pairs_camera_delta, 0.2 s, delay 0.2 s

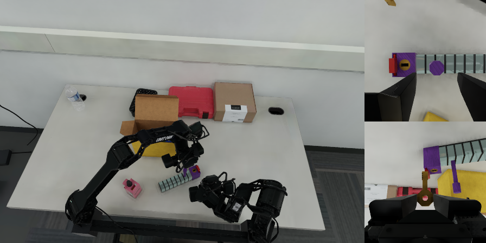R 108 268 994, -18 -32 93, -98 14 -14, 26. L 10 204 1039, 10 76 64, -92 32 -23, 44. Camera 1136, 2 -55 -84

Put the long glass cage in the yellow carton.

R: position x=+0 y=+0 z=+0 grip=-26 | L: position x=+2 y=+15 z=+13 rotation rx=-0.1 ry=-0.1 rz=+0.2 grip=+1
